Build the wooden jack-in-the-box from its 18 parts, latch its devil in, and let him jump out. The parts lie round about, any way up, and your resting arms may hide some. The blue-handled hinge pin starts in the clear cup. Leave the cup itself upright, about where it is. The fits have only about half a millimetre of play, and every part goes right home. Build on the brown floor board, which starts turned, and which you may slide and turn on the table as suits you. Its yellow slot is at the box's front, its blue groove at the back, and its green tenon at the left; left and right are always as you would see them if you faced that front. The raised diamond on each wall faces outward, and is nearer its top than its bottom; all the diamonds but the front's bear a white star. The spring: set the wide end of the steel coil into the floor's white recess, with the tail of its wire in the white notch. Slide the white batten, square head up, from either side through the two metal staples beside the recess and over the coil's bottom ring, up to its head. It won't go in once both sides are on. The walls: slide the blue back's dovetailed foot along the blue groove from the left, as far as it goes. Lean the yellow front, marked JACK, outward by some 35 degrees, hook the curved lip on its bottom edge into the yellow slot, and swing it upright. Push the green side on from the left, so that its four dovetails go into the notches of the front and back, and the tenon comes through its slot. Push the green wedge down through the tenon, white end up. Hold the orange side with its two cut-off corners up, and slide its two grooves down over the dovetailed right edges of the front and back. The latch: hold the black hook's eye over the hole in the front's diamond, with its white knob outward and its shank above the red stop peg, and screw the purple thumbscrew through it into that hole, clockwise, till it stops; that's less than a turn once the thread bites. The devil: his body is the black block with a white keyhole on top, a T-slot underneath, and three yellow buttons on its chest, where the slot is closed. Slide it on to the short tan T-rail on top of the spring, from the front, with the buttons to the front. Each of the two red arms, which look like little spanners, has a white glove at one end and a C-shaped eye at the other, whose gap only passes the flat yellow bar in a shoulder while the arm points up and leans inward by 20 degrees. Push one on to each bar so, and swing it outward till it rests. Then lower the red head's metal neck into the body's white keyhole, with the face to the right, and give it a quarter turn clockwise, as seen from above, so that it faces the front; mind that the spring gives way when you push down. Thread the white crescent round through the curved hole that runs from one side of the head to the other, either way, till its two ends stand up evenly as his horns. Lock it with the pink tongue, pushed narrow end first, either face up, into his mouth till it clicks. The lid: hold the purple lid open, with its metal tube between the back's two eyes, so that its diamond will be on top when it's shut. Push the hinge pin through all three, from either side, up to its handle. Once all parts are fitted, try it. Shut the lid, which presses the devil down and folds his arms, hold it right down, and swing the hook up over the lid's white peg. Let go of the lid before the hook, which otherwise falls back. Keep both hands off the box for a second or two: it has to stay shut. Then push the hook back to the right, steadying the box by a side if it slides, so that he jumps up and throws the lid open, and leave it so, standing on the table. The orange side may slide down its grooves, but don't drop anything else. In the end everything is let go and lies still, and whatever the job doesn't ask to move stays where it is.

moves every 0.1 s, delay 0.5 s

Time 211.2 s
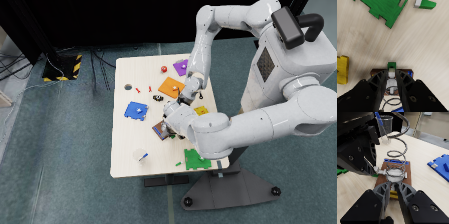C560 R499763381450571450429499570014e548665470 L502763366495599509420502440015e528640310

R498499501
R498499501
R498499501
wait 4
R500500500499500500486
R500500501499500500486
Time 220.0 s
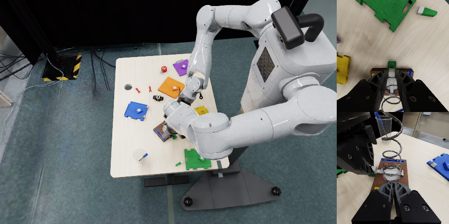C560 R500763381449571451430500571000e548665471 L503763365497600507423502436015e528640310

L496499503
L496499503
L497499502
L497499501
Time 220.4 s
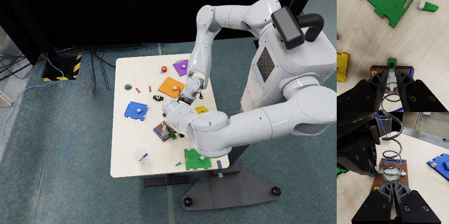C560 R500763381449571451430500571000e548665471 L502763367497600507423502436015e528641311

L497499501
L498499501
L497499501
L497499501
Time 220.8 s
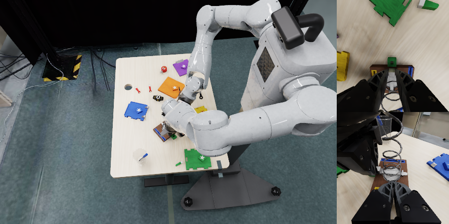C560 R500763381449571451430500571000e548665471 L501763367497600507423502436015e528641312

L497499501
L497499501
L497499501
L498499501
L498499501
L498499501
L498499501
L498499501
R500500500 L498500501
R499499500500500500500 L499500500499500500490
L500500500499500499514
L500500500500500499508
L501500500500500500505
L504502499
L505502499
L505502499
L505502499
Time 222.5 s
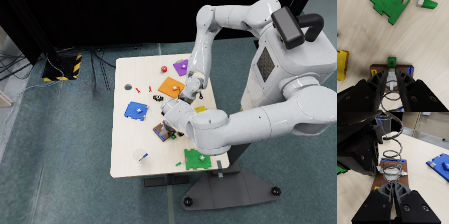C560 R499763382449571451430499572000e548665471 L500762368497600506423502436020e528641313

L505502499
L505502499
L504501499
L503501499
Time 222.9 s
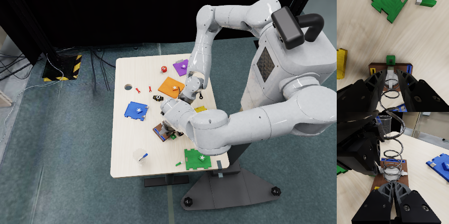C560 R499763382449571451430499572000e548665471 L499762368496600507423501436022e528641313

L502501499
L502501499
L502501499
L502501499
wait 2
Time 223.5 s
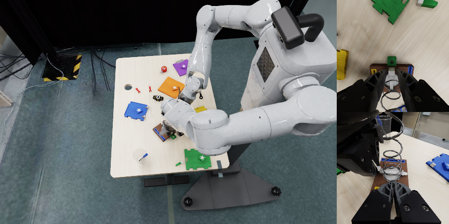C560 R499763382449571451430499572000e548665471 L500762368497600506423502436022e528641313

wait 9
R503496502 L501497498
R506492505 L503493496
R507484508 L504487493
R505477508 L505484492
R494471508 L504487494
R485466507 L502490497
R481467505 L501493498
R481468504 L499496499
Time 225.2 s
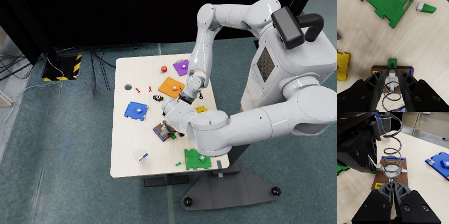C560 R501762384450572452430499572000e549664473 L502761366497600506423502436022e528640311

R482471504 L499498501e499494504
R482472503 L498498501e499494505
R485476501 L498498500
R489481500
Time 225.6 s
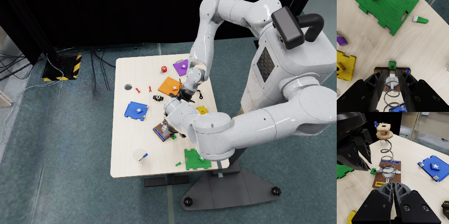C560 R500753388450572452430500571000e552657478 L504757364497600506423502436022e528636308

R491484499498500502540
R492486499499500501540
R493487499499500501538
R493487498499499502518
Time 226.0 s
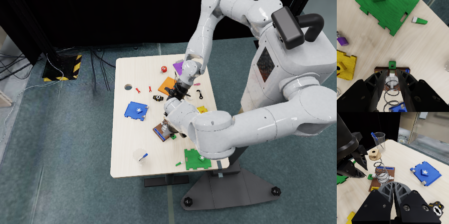C560 R495744391450572452430499572000e553652481 L504756363497600506423502436022e528634308

R495489498499499501506
R495490498
R495490498
R495490498
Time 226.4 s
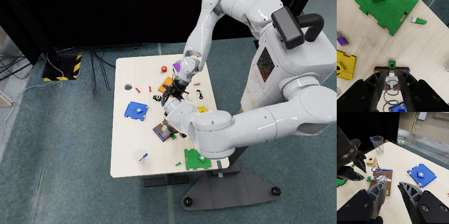C560 R492740392450572452430499572036e554650482 L504756363497600506423502436022e528634308

R495490497
R496492497
R497493497
R498494497
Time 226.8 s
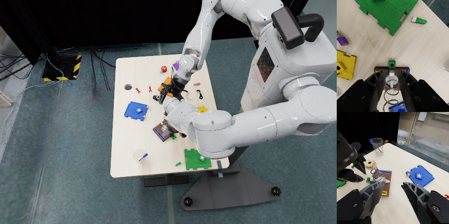C560 R491738393450572452430499572048e554649483 L504756364497600506423502436022e528634308

R498494496
R498495496
R498495497
R497495497
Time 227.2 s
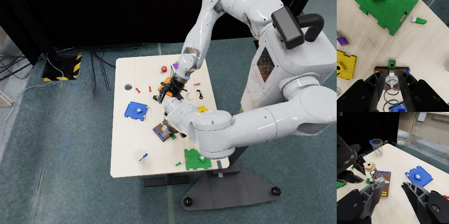C560 R490737393450572452430499572048e554649483 L504756364497600506423502436022e528634308

R497495496
R498495496
R498494496
R498494496
R498495496
R498495496
R498495496
R498495496
R498495496
R498495497
R499497498
R499498499
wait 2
R496502501500501500500e498501499
R485510508503503498500e493504495
R470520516506505496500e487508489
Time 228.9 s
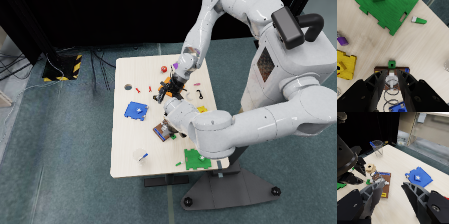C560 R490736392449571451430499571048e554649483 L504756364497600506423502436022e528634308

R459525521507507495500e482511484
R455527523507509494500e479513480
R455525522507510492500e479514477
R459522519505511492500e480513476
R465517515503510493500e483512478
R476513511502508494500e487509482
